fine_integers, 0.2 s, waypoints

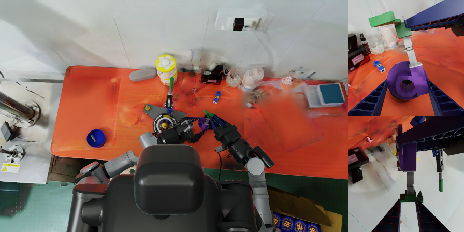R 363 -215 225, 80 55 -24, -40 79 47, 26. L 353 -176 149, 45 -86 -23, -89 -46 -1, 65. Camera 41 -34 1244, 31 0 -95, -1 -100 0
36317,-21534,22527,-884,18819,7740,2572,35271,-17601,14932,17561,-10756,13948,6536

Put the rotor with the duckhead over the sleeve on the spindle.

35928,-21267,21785,-869,18834,7780,0,35257,-17646,14949,17567,-10743,13967,2444
